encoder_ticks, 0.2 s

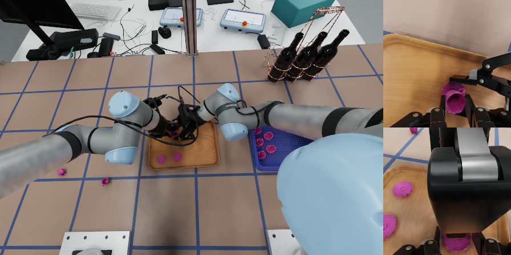R joints 103 -53 105 -141 -44 -94, 498 86 20, -20 71 -68, 96 27 -1, 43. L joints -98 -109 -121 -31 75 -26, 492 98 44, 9 -28 -96, 27 -92 29, 28. Camera 225 -13 697, 41 3 -91, -2 -100 -5
3222,1450,3239,442,1552,978,43,931,812,672,1690,2902,1749,28

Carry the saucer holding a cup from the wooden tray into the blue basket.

3223,1450,3239,441,1552,979,42,920,786,679,1711,2904,1738,17
